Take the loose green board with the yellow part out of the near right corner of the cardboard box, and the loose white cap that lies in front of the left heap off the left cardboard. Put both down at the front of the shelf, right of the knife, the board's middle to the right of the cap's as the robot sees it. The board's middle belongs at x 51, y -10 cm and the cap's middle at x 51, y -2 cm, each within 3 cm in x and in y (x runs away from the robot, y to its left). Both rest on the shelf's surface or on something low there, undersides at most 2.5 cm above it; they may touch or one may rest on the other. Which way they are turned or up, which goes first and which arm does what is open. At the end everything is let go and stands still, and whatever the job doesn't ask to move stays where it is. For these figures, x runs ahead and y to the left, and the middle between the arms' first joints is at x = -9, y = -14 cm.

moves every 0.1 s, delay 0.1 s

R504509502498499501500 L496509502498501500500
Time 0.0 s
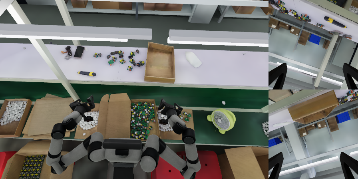C559 R559703351504538592407467518090e586746258 L429701356506537593407536492089e391746266

R509517505497498501500 L491518504497501500500
R513527508495496502500 L485527507495501500495
R515531508495496502500e494517501 L483532507494501500495e507515497
R515531507495496502500e494516502 L484531507494501500500e507515498
R514527507496497502493 L484528506496501500500
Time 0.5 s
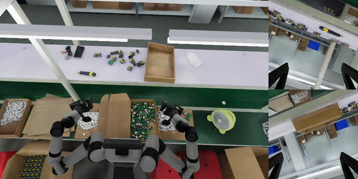C559 R563713353498545589407466515090e585750257 L425711359509544589407535492084e392749264

R513528507495497502493 L485529506496501500500
R515532508494497503500 L483533505494501500500
R512519505497498502500 L489521502496501500500
R510520504497498502500 L488521502496500500492
R511527505495498502500 L485527503495501500492
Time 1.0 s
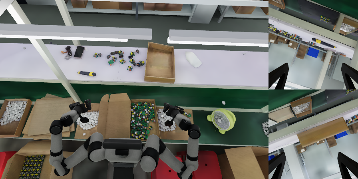C559 R568728357491553584407465512082e583754257 L418725362511551585406533492082e394753263

R514534507493498502500 L482536504494501500500
R510520504496499502500 L488521502497500500500
R509520504496499502494 L489521501496500500500
R510528505495498502494 L487527501494501500500
R512536506493498502500 L482536501493500500500
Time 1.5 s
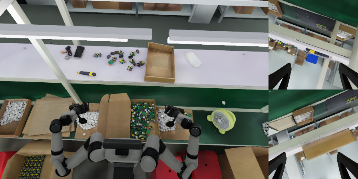C559 R573741359487560579408463512078e583756257 L413739364512558580405531491076e396756262

R508520504497499502500 L488522500496500500500
R506519504497500501500 L489522499496500500493
R506527505495500501500 L487528499495500500493
R507536504492499501500 L484536499493500500500
R506521502495500501500 L489520499496500500500
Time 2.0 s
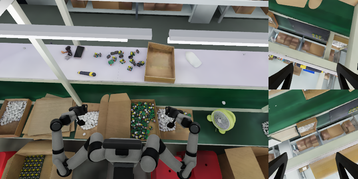C559 R575756361484568572408463514076e582758258 L407754365512567574405529489069e397759262

R505521503495501501495 L489519499496500501500
R504530503494501501495 L488526498495501501500
R504538504492501501500 L485536497493500501500
R504521502496501501500e502497499 L490520498497499500500e500498494
R502521502495502501500 L491519497497500500493e498495492
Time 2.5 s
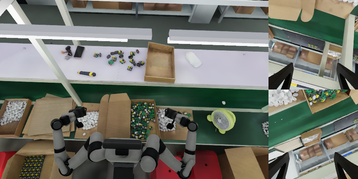C559 R576769362483574565409464518070e582760259 L403766364511573567404526488069e399762263

R502530502493502500500 L489529495494500501493
R501539501491502500500 L487540493491500501500
R503524500494502500500 L491523495495500501500
R500522500495503499496 L491522494495500501500e498495494
R498530500493505498500 L490527493494500501500e496492492
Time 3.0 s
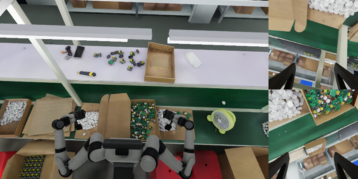C559 R575783362482580557410464523070e583759259 L398779363510579561403523487062e399762262

R496541498490505498500 L486538490492500502500
R497524499494502498500e497506504 L492525493495500501500
R496522498494503497500e496508504 L492522493495499501494
R493526499493505497500 L491527492494499502494
R489534497491506497500 L489537489492500502500
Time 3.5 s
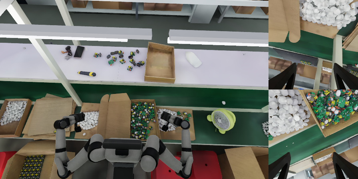C559 R572797361487587547411468534066e583760259 L394792360508584553403518486057e398760260

R495521498495503497500 L493524492495500501500
R492520496494504497500 L493522491495499501500
R488526495492506497500e496508503 L491528489493499502500
R482533492490506496500e495510504 L490538485491500502500
R492518498495504497500 L493523490495500502500
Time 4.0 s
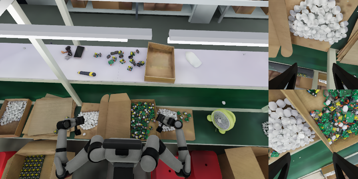C559 R567810359492593536413476544066e583761260 L391805356506589544402514484055e396759258

R492514499496505497500 L493521490495500502494
R487521497494508495500 L492527487494499503494e502504500
R478528492491508495500 L491536482492499503500e502505500
R489515496495504497500 L495522489495499501500
R493509500497504497500e492509503 L494517490496499501500
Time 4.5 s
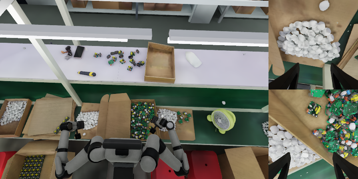C559 R557823355499597522418487556066e581765262 L388820349502594533402508484049e396759258

R491511498496506496500e491511504 L493519490496499502500
R484515495495506497500 L493522488495499502500
R490511497496504497500 L495519488495500502500e504507500
R494507500498504497500 L495514491496500502500e506508501
R496506500498504497496 L497510495
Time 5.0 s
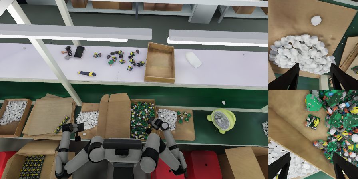C559 R552829353504599515422494562066e578768263 L385828345498596527401503484049e396759258

R496505499498503498500 L497507497499499501500
R497503500499502498500e504497506 L496508495
R499504501499502498500e506495507 L496507495498499501500
R498504500498501498500 L495507495e504506501
R498504501499502498500 L496509494497499501500e504506501
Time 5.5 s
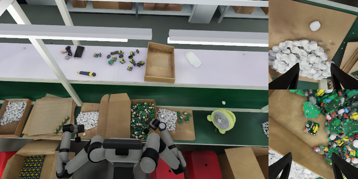C559 R548831352507599512425497566062e578769265 L385833343498597524401502483049e397760258

R501503500499502497500 L497505497
R502503499e504497504 L497502499
R503501501e505495504 L497500499
R503500502 L497501498
R502500502 L497501498
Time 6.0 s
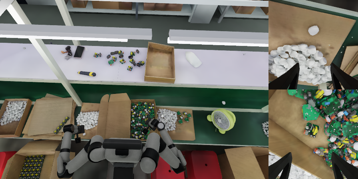C559 R547832352509599510425500567062e578768266 L385834342497597523401501483049e397761258

R502501501 L497501498
R502501501 L498501499
hold
hold
hold
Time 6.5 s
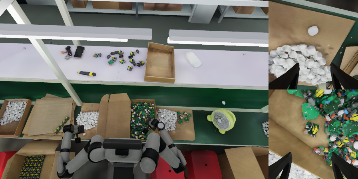C559 R548832352509599510426500567062e578768266 L384834342497597522402501482049e397762258

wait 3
R500503501500503500500 L500504499
R501506501501506500500 L501508498501500501500
R502511501501511499494 L502514497502500501500
R502515501502515499494 L503519496503500501500
R501520498501517499493e487511495 L506526493502500500495
R502520499501517499500e488509498 L505526493502500499495e507507495
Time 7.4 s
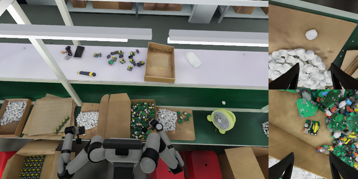C559 R549837353514598511438500578055e574772265 L384841341494597525402499482049e398762257

R500512501501510499500 L503516497e507507497
R500511502501509499500 L503512500502500499500
R500513502501509500500 L502508505503501500500
R501515501501509500500 L502509503
R500509501501506500500 L502507501
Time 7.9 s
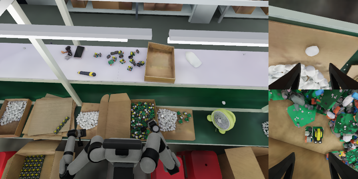C559 R550845353518598509454501589052e570775265 L385849338494596526402499482045e400764256

R498507501500504500500e500500504 L501504503
R498507501e503498505 L501501504
R500507501 L501501503
R502506502501501500500 L501502503
R500507501 L501503503
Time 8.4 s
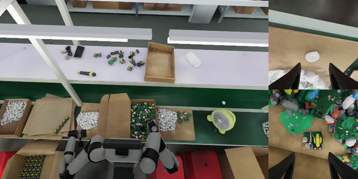C559 R550848353519598508459501591052e568776266 L385852338494596526402499482045e400764257

R500507500500502500500 L501501503
R498504501 L501499504
R498501501 L501499503
R499499502 L501499503
L501498503
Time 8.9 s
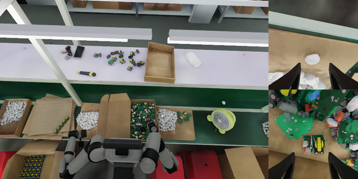C559 R550851353520598507460501592052e568777266 L385853338494596526402499482045e400764257

L501498503
L501499502
hold
hold
hold
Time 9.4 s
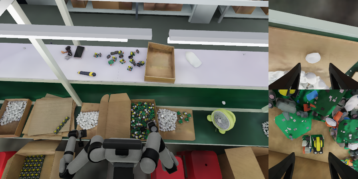C559 R550851353519598508461501592052e567777266 L386853339495596527402500482045e399764257

R499503500 L501502500501500499500
R499506501 L502505501
R499505501 L501506498
R498505501 L501506499
R498506501 L500506501
R499505500 L500505500
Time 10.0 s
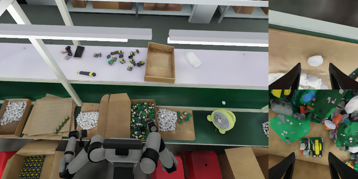C559 R550853354519598508461500592052e567778267 L387855339496596528402501482045e399764258

R499505500 L498504500e495495502
R499506501 L497506500e493494504
R499505500 L498505499
R499503500 L499504497
R499502501 L499503499
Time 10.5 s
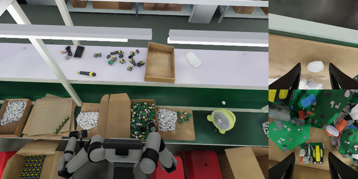C559 R550855354519598507461501592052e566778267 L386857339496596528401501483045e398763259

R499503500e504498502 L499504499
R498504499e504498502 L499504499
R500503500 L498503500
R500500500 L500500500500500500500
R500500500
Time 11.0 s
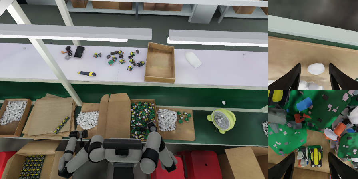C559 R550856354519598508461500592052e566778268 L387858339496596527401501483045e398763260

L500499499
hold
hold
R500500499500500500495 L501500499500500500495
R500500500500500500495 L501500499500500500495
R500500500500500500490 L501500499500500500490
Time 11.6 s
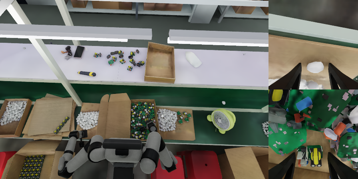C559 R550856354519598508461500592049e566778268 L386858339496596528401501483041e397763260

R500500500500500500490 L500500499500500500490
R500500499500500500490 L500500500500500500490
R499500500500500500490 L500500500500500500490
R499500500500500500490 L500500500500500500490
R499500500500500500490 L500500500500500500490
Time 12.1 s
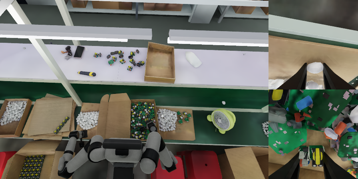C559 R550856354519598508461500592034e566778268 L386858339496596528401501483025e397763259

R500500500500500500495 L500500500500500500495
R499500499500500500495 L500500500500500500495
R499491500500500500495 L500491500500500500495
R499482500500500500505 L500482500500500500505
R499467508501494500500 L506469506501501499500
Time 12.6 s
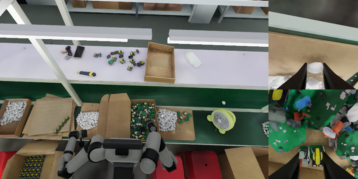C559 R549855355519598509461500592034e567777269 L386855340496596529401501484025e398762259

R501459514502489500500 L511463511501502497500
R500455524503485499500 L517459521503503496500
R499453532504484498500 L518459527503503496500
R500459526504485498500 L515464523504503496500
R502464518504487499500 L507468518504503498500e505507505
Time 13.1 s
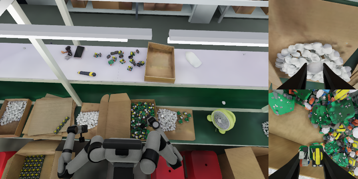C559 R547838362515598515444496583034e574772272 L393838346502595531401506488025e398762258

R502481507501492499500e515485509 L504484506e505507502
R502493501500497499500e508491505 L504496501
R501498500
hold
R500498501
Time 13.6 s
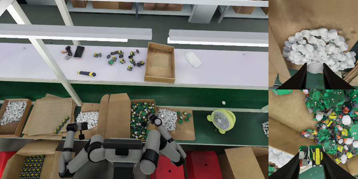C559 R548829367515597519435495576034e580767276 L395830351505594534401508491025e399763259

hold
hold
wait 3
R496492504501497500500 L504491505
R492483508501494500500 L509482510501500499500
R487469514502489500500 L516467521
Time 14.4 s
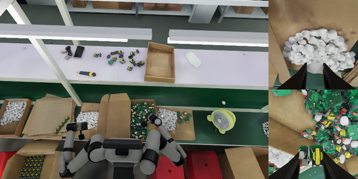C559 R547828367514597520434494574034e581766277 L395828351505594534401509491025e400765260

R485458519504486499500 L521459525502501499500
R483452520504485498500e514476527 L524452530503502498500e507515531
R482451519503485498500e514473530 L523450532504501498500e494500532
R483450519503485498500 L522450531504501499500
R482450520503487498500 L521451528
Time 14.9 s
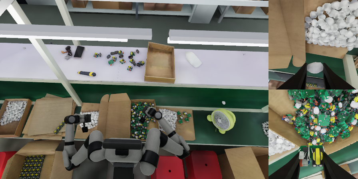C559 R538807376507596528418489556034e586757288 L407808362510593536401513493025e401767272

R479451518503488498500 L520450529501501501500e457446519
R478450518503488499500e503470533 L520454526501502501500e464447523
R479451518503489499500e503465534 L522455525
R482450520503490498500 L523454526501502501500
R481450520503491498500 L524452526501502500500
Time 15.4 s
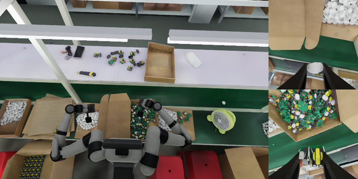C559 R527783384500594533408487537034e587746303 L419784376512591539401516495025e386746283

R477451517503491499500 L523451526501502500500
R476451517503492499500e491467530 L522451527501501501500
R476451516502492499500e490461530 L521450528502501500500
R477448518503493499500 L522448528
R476447519504493499500 L519446529503501501500
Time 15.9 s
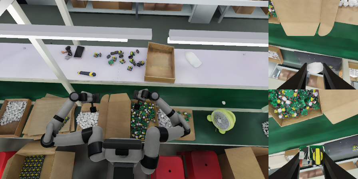C559 R515760392495593536404486522034e583732318 L432762388517590540402519499025e383716298

R472455520502493499500e477468529 L523450534502501502500e543395529
R470460524501493499500e473464529 L529455539e549425536
R473469528502495499500 L528480534498500501500e542458537
R474478527502495500500 L520501528497500501500
R475489525501496499500e472480518 L517504527
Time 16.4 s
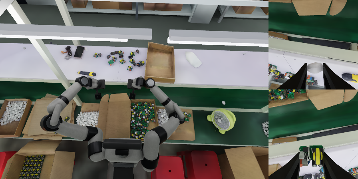C559 R504741403492592538402486513034e573720330 L444739403518588545402519502025e398679308

R486495517e484477509 L513500519
R486495519 L514505519
R484498526502499499500 L517509526
R481504532 L520512531
R485503519e478483508 L514511519e512513522
